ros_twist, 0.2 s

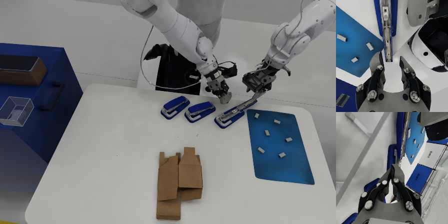R 348 131 40, 53 56 -63, 44 46 77, 0. L 319 234 69, 17 -23 -96, -80 -60 1, 37. Camera 926 -90 729, -59 -2 -81, -7 100 3

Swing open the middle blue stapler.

right_twist: {linear: {x: -0.031, y: -0.055, z: 0.027}, angular: {x: -0.01, y: -0.01, z: -0.05}}
right_gripper: {position: 0.000}
left_twist: {linear: {x: 0.045, y: -0.117, z: 0.036}, angular: {x: 0.14, y: 0.06, z: 0.00}}
left_gripper: {position: 0.037}
